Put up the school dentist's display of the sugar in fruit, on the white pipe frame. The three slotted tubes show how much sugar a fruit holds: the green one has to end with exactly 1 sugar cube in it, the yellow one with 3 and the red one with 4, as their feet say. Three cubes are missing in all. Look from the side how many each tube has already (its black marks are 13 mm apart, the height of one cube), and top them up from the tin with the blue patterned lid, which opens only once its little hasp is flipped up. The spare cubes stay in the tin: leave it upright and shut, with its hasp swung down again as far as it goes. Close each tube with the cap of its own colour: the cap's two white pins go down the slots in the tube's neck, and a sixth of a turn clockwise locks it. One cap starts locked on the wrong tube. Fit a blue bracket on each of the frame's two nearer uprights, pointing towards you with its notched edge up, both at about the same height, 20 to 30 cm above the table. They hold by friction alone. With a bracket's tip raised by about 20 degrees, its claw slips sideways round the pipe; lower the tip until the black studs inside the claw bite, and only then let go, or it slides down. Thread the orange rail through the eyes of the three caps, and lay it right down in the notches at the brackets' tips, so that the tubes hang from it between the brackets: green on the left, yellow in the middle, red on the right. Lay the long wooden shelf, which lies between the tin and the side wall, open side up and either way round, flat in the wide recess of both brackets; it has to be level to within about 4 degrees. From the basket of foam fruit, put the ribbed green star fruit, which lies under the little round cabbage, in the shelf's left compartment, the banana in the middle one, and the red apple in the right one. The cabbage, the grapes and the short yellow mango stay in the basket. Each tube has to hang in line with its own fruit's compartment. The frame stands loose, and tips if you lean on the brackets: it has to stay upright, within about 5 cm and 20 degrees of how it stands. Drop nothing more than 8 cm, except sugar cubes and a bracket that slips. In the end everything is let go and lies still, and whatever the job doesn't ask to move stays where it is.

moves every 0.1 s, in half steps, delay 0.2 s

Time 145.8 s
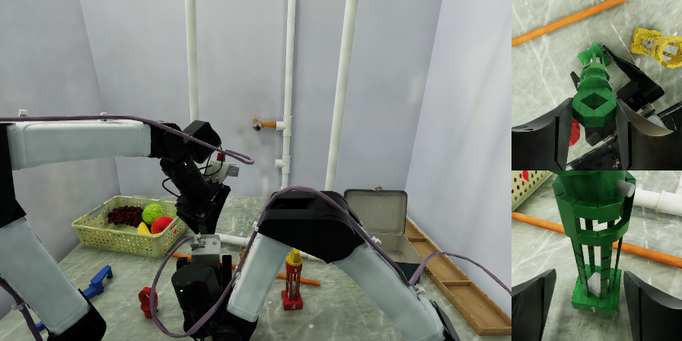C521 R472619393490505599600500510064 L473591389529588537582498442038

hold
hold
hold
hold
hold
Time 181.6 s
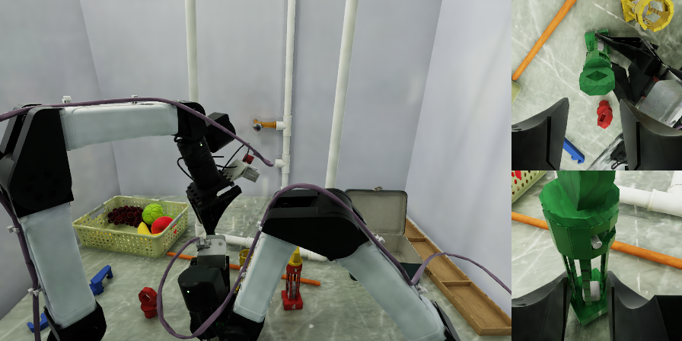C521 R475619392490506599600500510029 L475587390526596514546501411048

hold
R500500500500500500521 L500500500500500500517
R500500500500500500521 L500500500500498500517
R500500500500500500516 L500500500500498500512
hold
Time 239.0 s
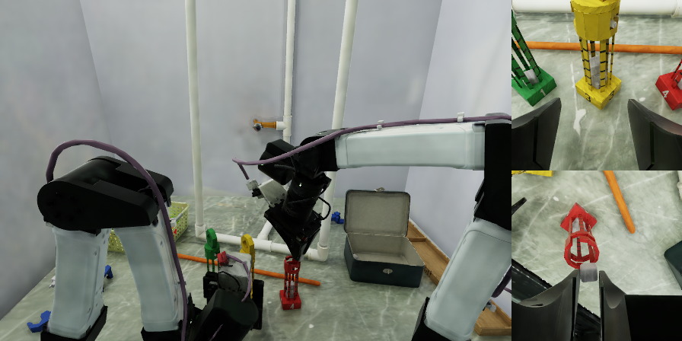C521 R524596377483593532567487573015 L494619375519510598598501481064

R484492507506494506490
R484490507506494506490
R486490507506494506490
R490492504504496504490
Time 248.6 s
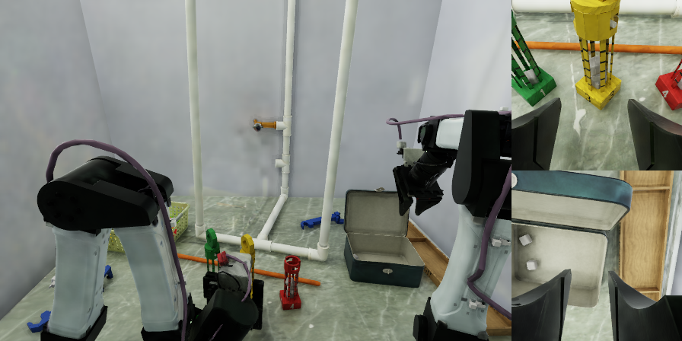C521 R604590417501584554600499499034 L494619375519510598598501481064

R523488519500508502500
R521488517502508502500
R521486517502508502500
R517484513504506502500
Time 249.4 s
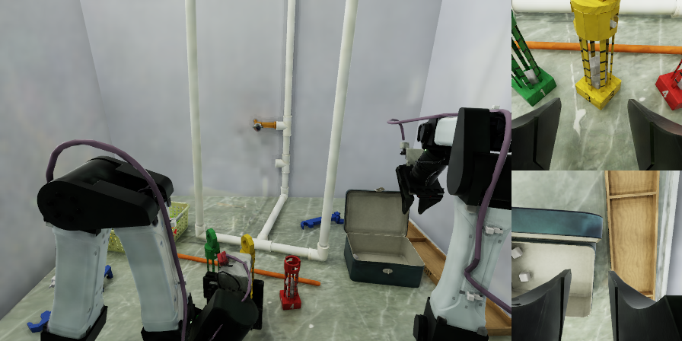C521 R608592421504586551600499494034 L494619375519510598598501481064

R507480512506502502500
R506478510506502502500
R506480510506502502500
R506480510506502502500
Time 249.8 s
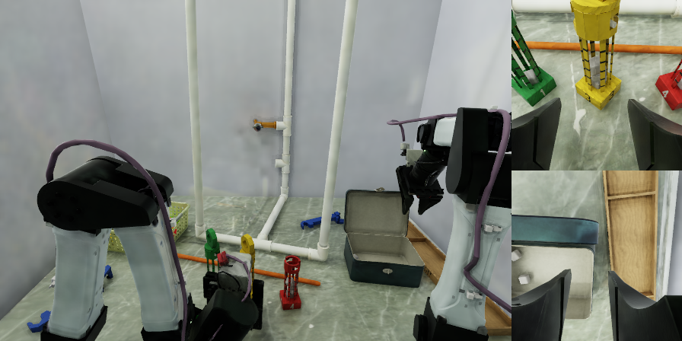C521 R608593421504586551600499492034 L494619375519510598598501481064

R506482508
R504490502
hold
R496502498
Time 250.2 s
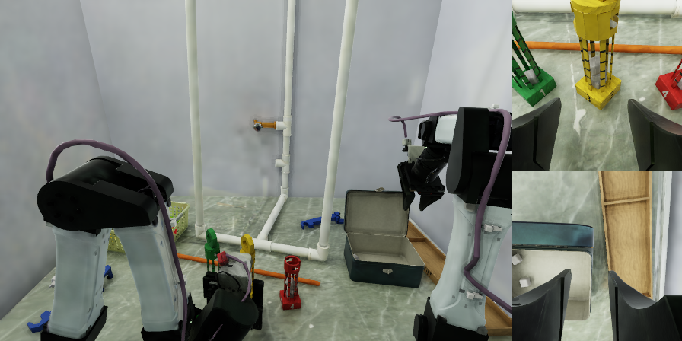C521 R610590423506585553600499491034 L494619375519510598598501481064

R496502498
R496502500
R496502500
hold
hold
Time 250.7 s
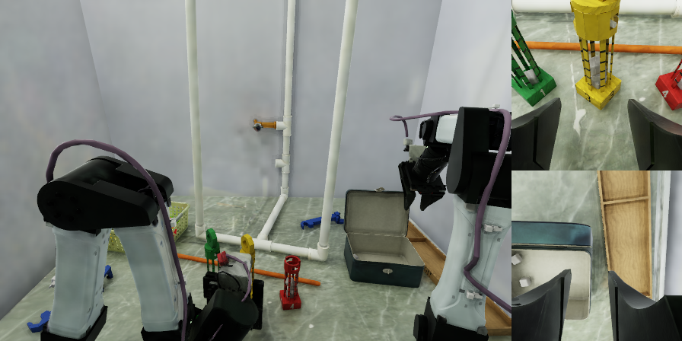C521 R610590423505585553600499491034 L494619375519510598598501481064

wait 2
R502512500496504500500
R506524500494508500500
R508534506494508500500
R509538512494506498500
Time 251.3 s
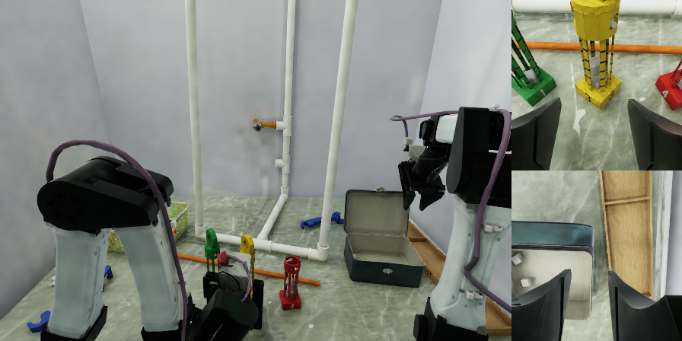C521 R609591423505585552600501490034 L494619375519510598598501481064

R509536514496506496500
R509532516498504496500
R509528514
R508522510
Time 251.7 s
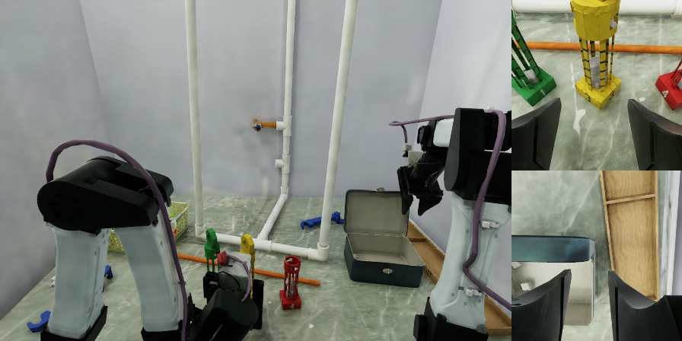C521 R610595424504587549599502488034 L494619375519510598598501481064

R506524510
R504524510
R505528512
R506526508
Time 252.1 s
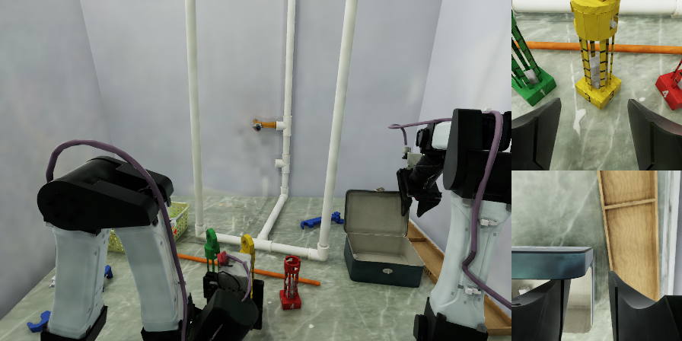C521 R610597426504587550599502488034 L494619375519510598598501481064

R506520506
R504514502
R504512502
R504512500
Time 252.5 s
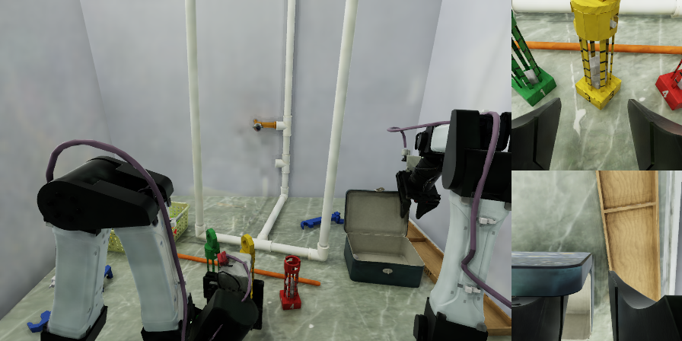C521 R611599427504587550599503488034 L494619375519510598598501481064

R504512502
R502510500
R500504502
hold
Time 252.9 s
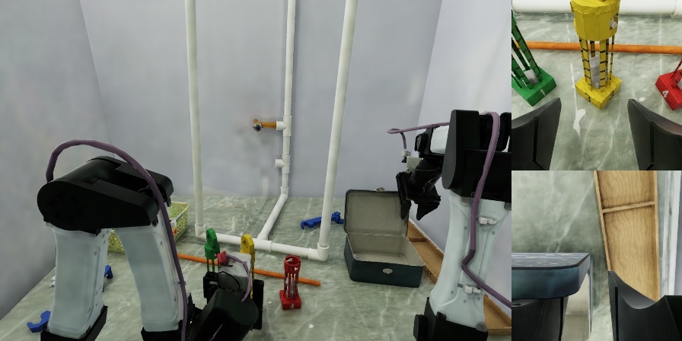C521 R611600426506587549599501487034 L494619375519510598598501481064

hold
hold
R498502498500500500466
R498500498500500500466
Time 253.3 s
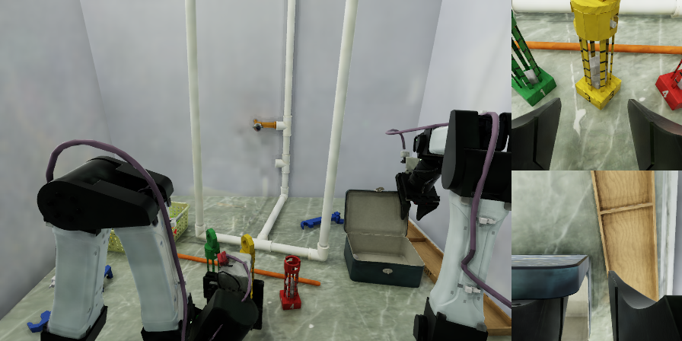C521 R611600427507587550599500487034 L494619375519510598598501481064

R500500498500500500479
hold
hold
hold
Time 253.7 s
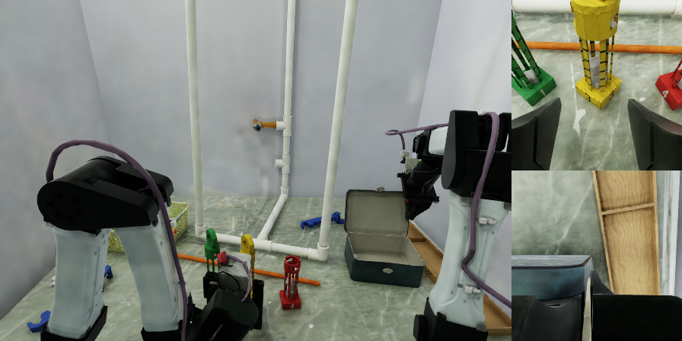C521 R611600427506586550599500486002 L494619375519510598598501481064

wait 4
R500496494506500500499
R498494492510500498499
R493488484526498497499
R489482479536498496499
R489480473546496494499
R489480475550496494499
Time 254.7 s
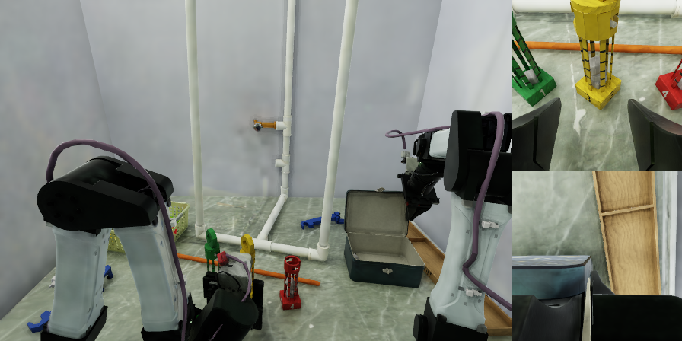C521 R610600426508583556599500486002 L494619375519510598598501481064

R493480484554494493499
R493482488556494491499
R494484490556494491499
R491484488556494491499
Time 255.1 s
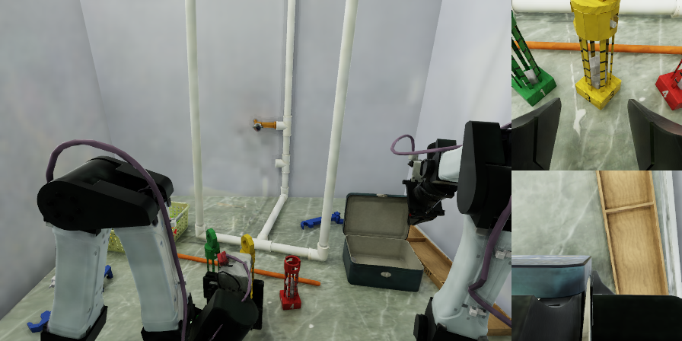C521 R608599418510565575599500486002 L494619375519510598598501481064

R489488489554492491499
R490488491550492492499
R490488496542492492499
R490490498536492494499
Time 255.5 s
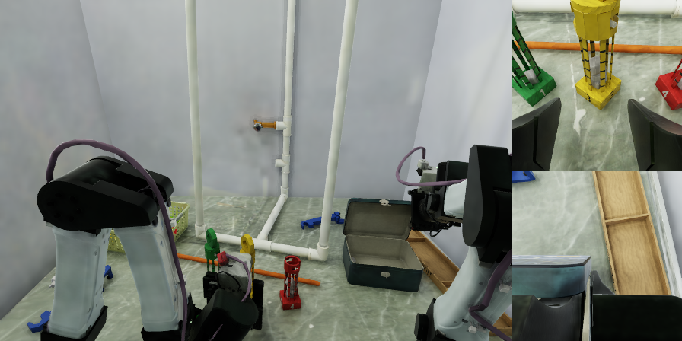C521 R607599415513546588599500486002 L494619375519510598598501481064

R492492498532492494499
R494492494532492494499
R494492494526494495499
R494492494522494495499
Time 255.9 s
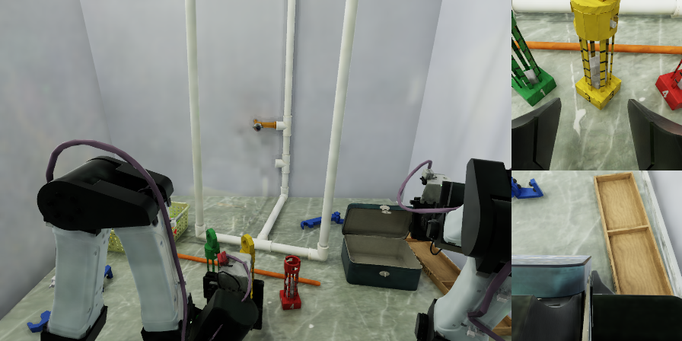C521 R606600413512529595599500487002 L494619375519510598598501481064

R494492498520494495499
R494492500516494497499
R494490504512494497499
R494490504508494498499
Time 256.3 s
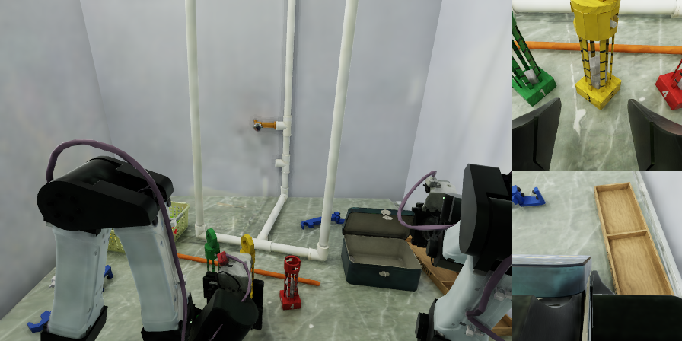C521 R606601411513520597599499487002 L494619375519510598598501481064

R496490506506494498499
R496490506504494498499
R496490506504494498499
R496490504504494498499
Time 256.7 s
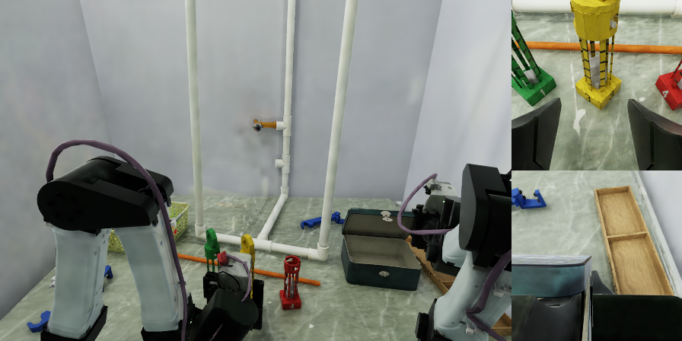C521 R606601411513519597599499487002 L494619375519510598598501481064

R498490504504496498499
R498490504
R500490504
R500490504
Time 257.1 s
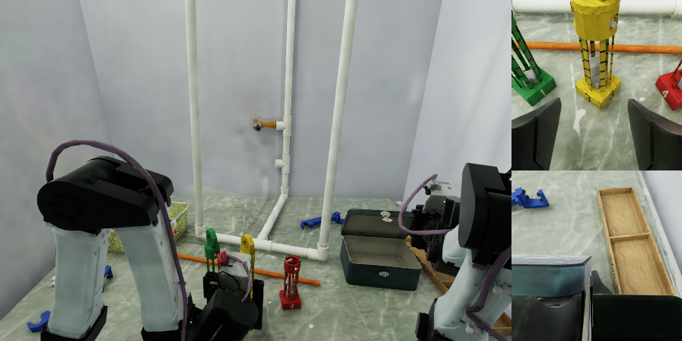C521 R605601411511518598599499489002 L494619375519510598598501481064

R502490504
R502490504
R502490504
R502490504
R502492504
R502492504
R502492502
R502494502
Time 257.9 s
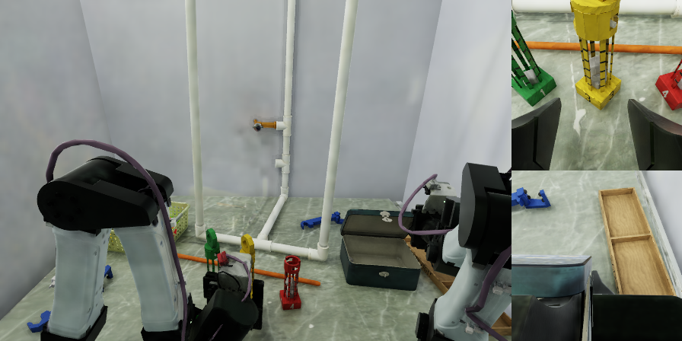C521 R605600412510518598599499490002 L494619375519510598598501481064

R502494502
R502494502
R504494502
R504496502
R502496502
R502496502
R502496502502500500525
R502496502502500500525
R500498502500500500521
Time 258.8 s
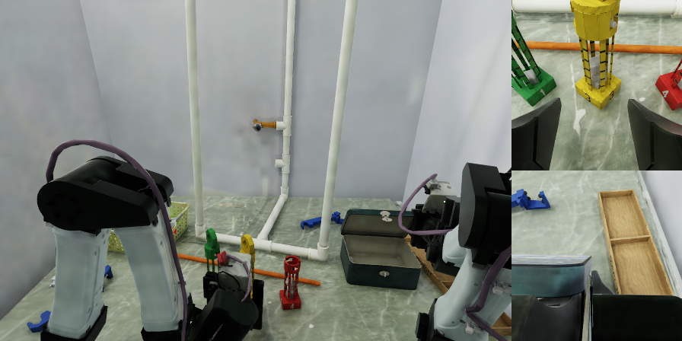C521 R605600412510517598599499490003 L494619375519510598598501481064

R498510498
R496516494494500504500
R498516494494500504500
R498516494494500504500
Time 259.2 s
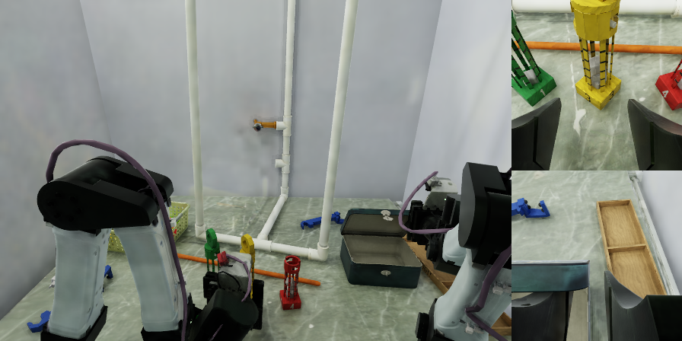C521 R606597413511514598599497490026 L494619375519510598598501481064

R496518494494500504500
R496518494492498504500
R493524486490498504500
R491528478490498504500
R490528460488498503500
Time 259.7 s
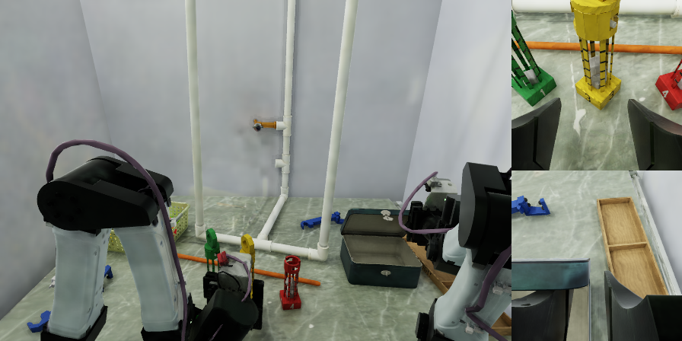C521 R605599412510517598599498490026 L494619375519510598598501481064

R487532445488496503500
R487536439486494503500
R485542441484492503500
R500542454478492505500
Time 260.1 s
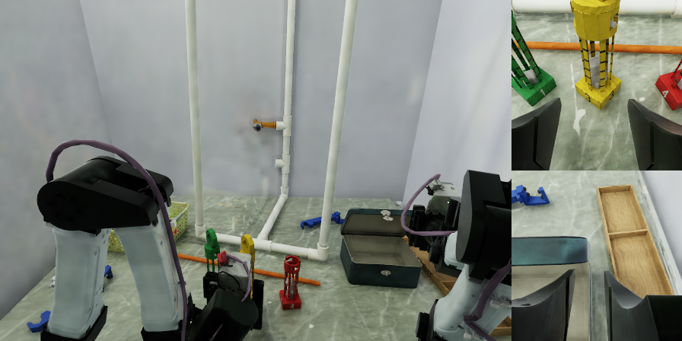C521 R606600407511519597599499489026 L494619375519510598598501481064

R514538463474490505500
R530532464466492508500
R538518468464492508500
R524498457456494510500
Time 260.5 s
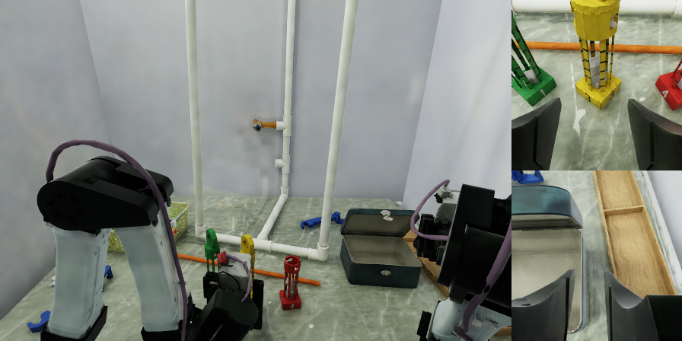C521 R609604400511529595599501488026 L494619375519510598598501481064

R503494440449496513500
R477474431443498513500
R464456428442500511500
R455448446440504509500
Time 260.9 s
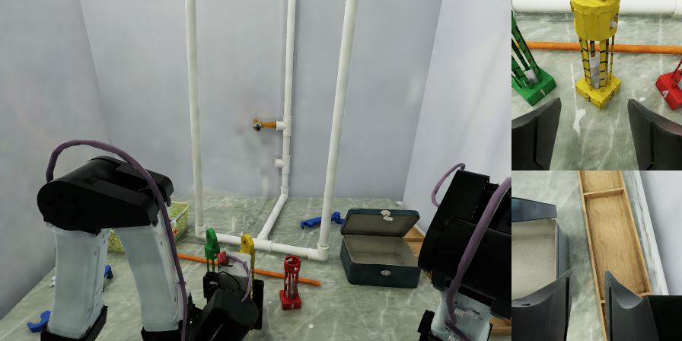C521 R615599397511543589599501487026 L494619375519510598598501481064

R448448465438504509500
R440460493436504511500
R442468509437508513500
R449486523441510513500
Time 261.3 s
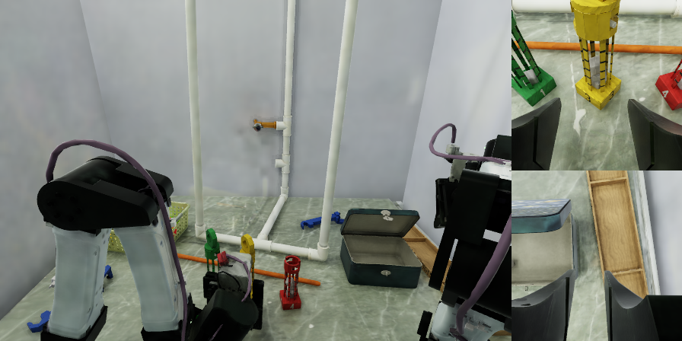C521 R609582395510563577599497489026 L494619375519510598598501481064

R453498530446512511500
R463506524456512506500
R467516526462510506500
R471518525468508504500
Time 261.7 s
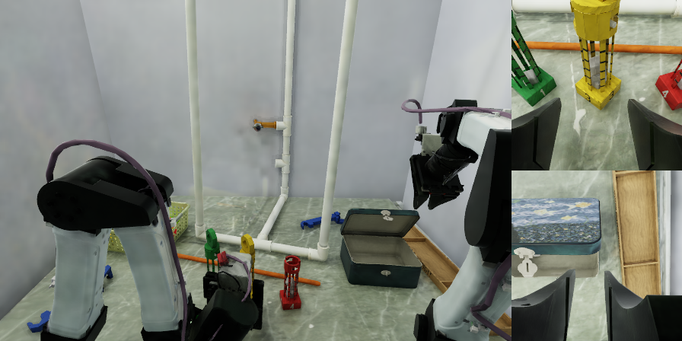C521 R600578404505580560600500491026 L494619375519510598598501481064

R477518527474508503500
R479518523478506501500
R485520515482506501500
R489518511484504501500
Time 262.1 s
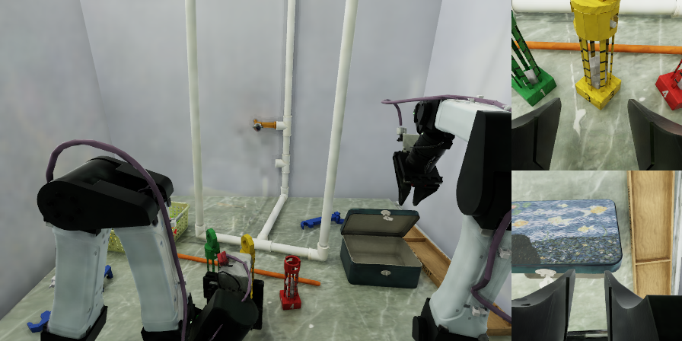C521 R596580410504587549600501490026 L494619375519510598598501481064

R490518508486502501500
R492516506488502501500
R492516506488502499500
R492512504490502498500
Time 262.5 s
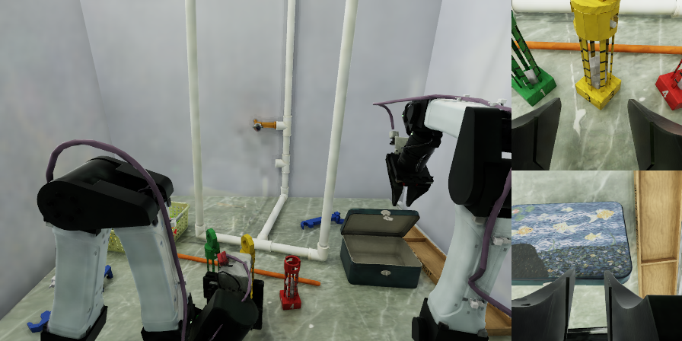C521 R594582413504590544599501490026 L494619375519510598598501481064

R494512506490500498500
R494514504490500500500
R498510502492500500500
R498508498494500500500
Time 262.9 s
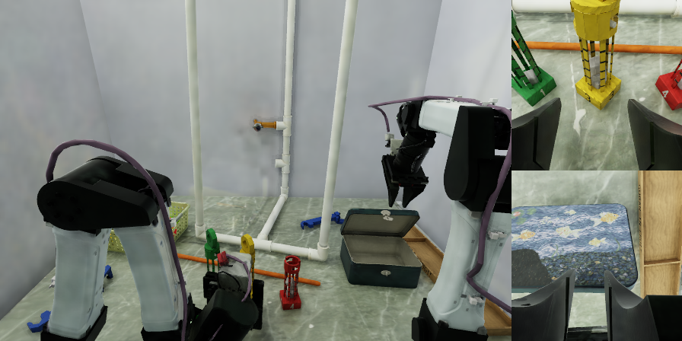C521 R593584414503591542599501490026 L494619375519510598598501481064

R498504496
R498504496
R498504496
R498504496
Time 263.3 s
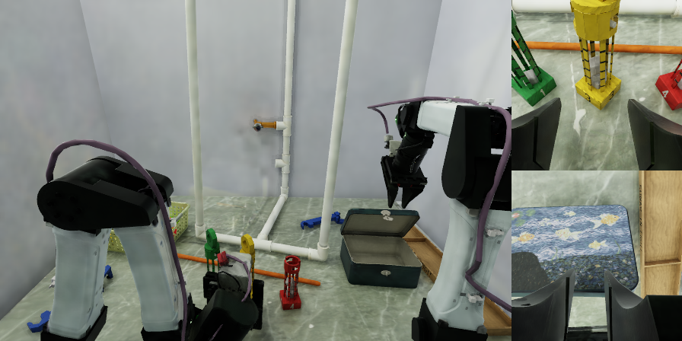C521 R593585415503591541599501490026 L494619375519510598598501481064

R498502496
R498502498
hold
hold
hold
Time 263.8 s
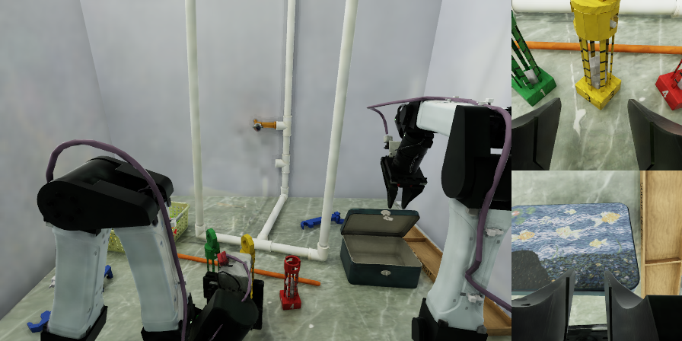C521 R593585414503592540599501490026 L494619375519510598598501481064

hold
hold
R496506494500498498487
R491512488500496498487
R485526473502494500491
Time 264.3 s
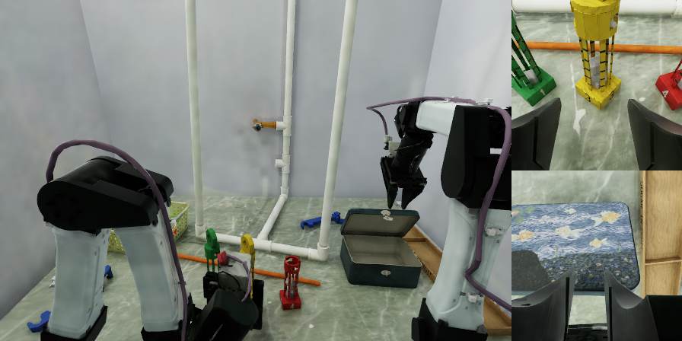C521 R593585414503592539599501490024 L494619375519510598598501481064

R480540459504492500500
R483540447514492499500
R487528449524494497500
R494526454532496496500
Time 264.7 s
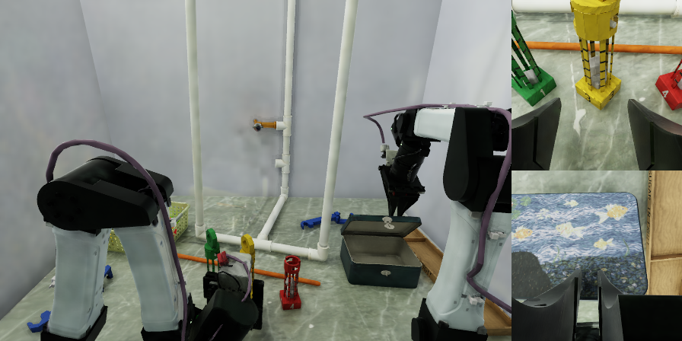C521 R591591409502593536600501491013 L494619375519510598598501481064

R498526460536496496500
R501538470536496498500
R501544478532494498500
R504532496526496499500
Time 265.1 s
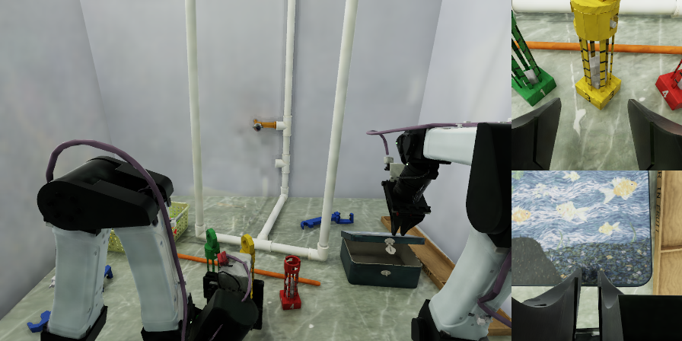C521 R589597397504589546600500492013 L494619375519510598598501481064

R502530506524494499500
R501526512524494499500
R500532506522494499500
R502524504520496499500
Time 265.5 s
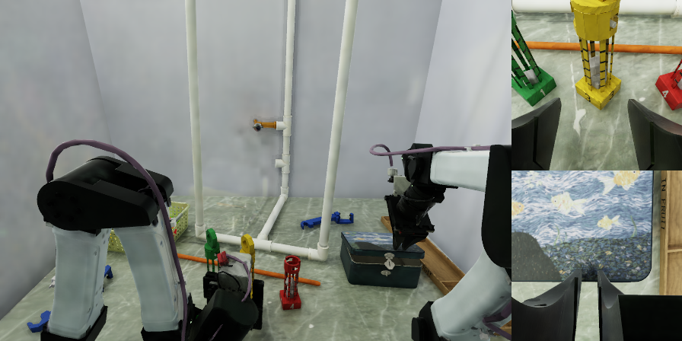C521 R589604395505585553600500492013 L494619375519510598598501481064

R502518508520496499500
R502514510518496499500
R502514508518494499500
R502514506516494499500
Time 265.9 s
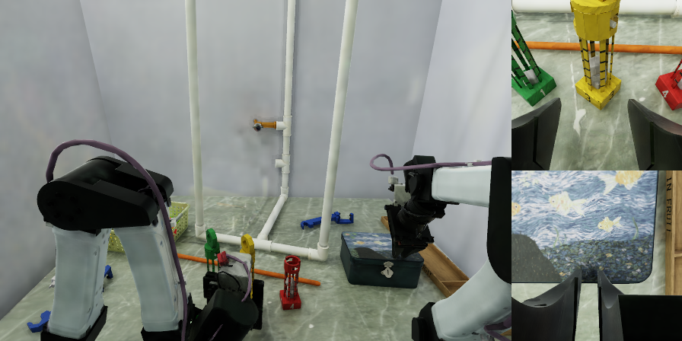C521 R589608394505582557600500492013 L494619375519510598598501481064

R502516504516494499500
R500514504514496499500
R500514500512496499500
R500514496508496500500
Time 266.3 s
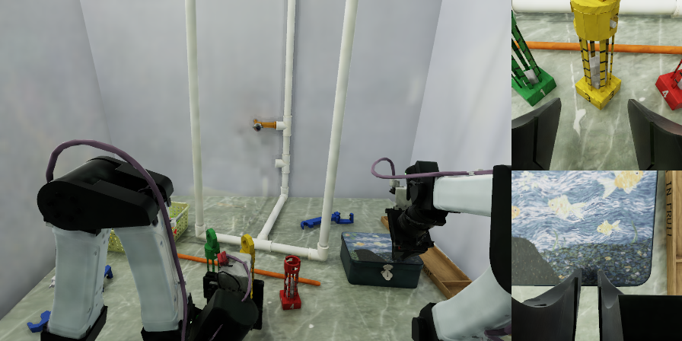C521 R589609395505578562600500492013 L494619375519510598598501481064

R498516494504496500500
R498516494
R500516492
R500516492
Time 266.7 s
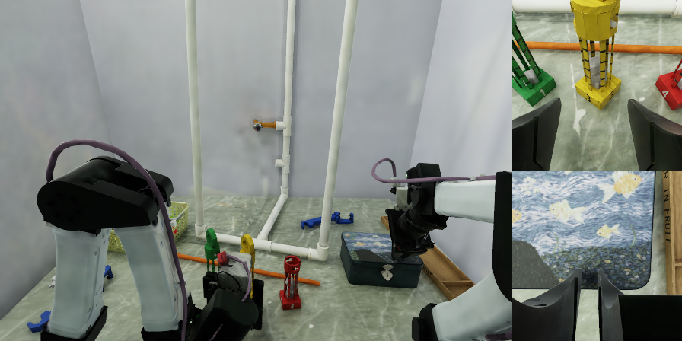C521 R589609395506577564600499492013 L494619375519510598598501481064

R498516494
R498516492
R498516492
R500516490
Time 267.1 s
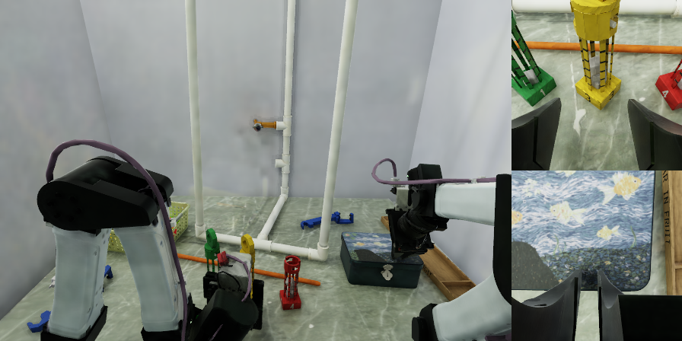C521 R589609395505575566600499493013 L494619375519510598598501481064

R499516488494498502500
R499516488494498502500
R495510484492502502500
R491502478488504501500
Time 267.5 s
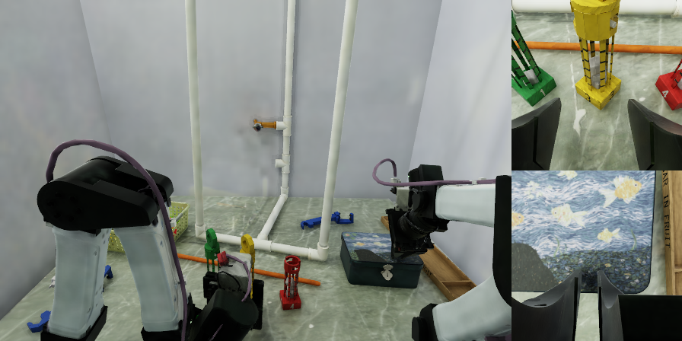C521 R589609396505574567600500494013 L494619375519510598598501481064

R476490469496506500500
R462476460502506500500
R460480456508504502500
R474488463512506501500
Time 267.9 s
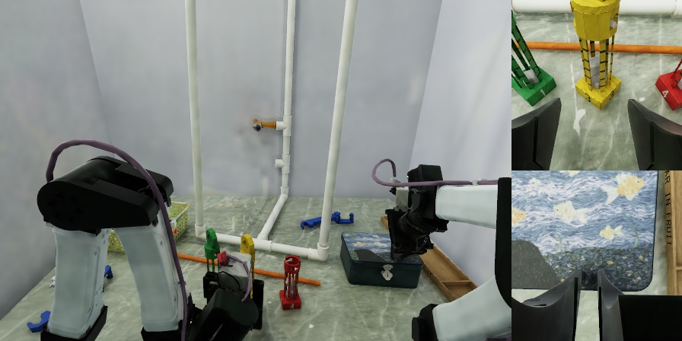C521 R587608394504574567600499494013 L494619375519510598598501481064

R491502470510508502500
R495508476506506500500
R493502484508504500500
R495500488508504500500
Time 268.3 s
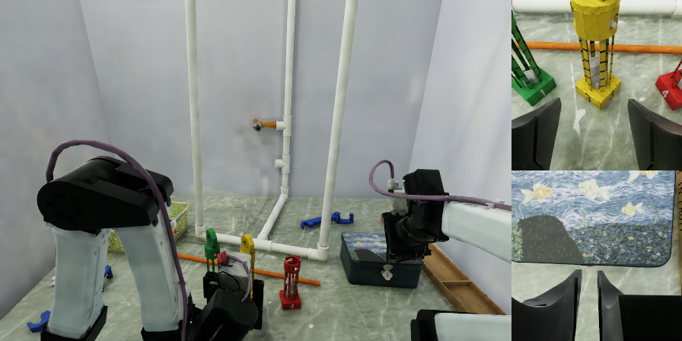C521 R582607388504570571600500495013 L494619375519510598598501481064

R499502488508504500500
R502504490506504500500
R502500496
R502496500
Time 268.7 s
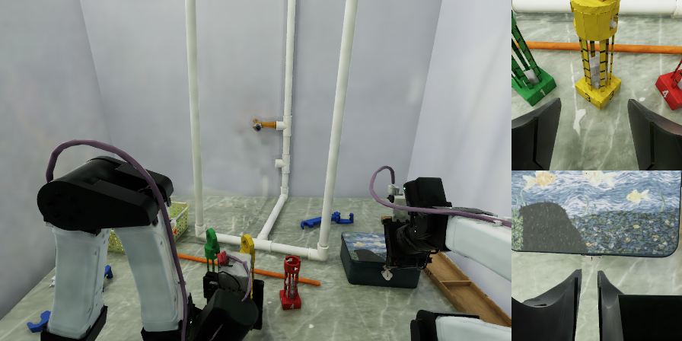C521 R581609386503568573600500495013 L494619375519510598598501481064

R502492504
R502492504
R502492504
R502492504
R502492504
R502492504
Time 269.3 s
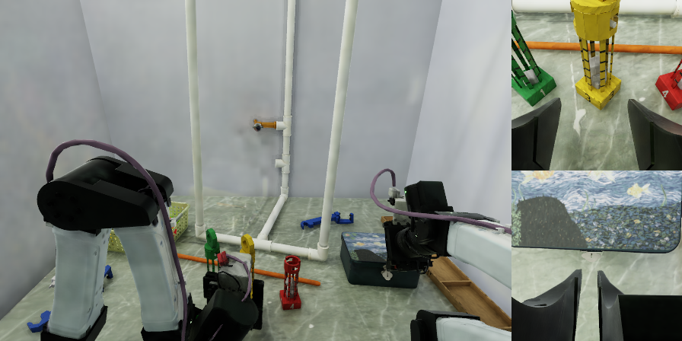C521 R582609385504568574600500495013 L494619375519510598598501481064

R500492504
R500494504
R500494504
R500494504
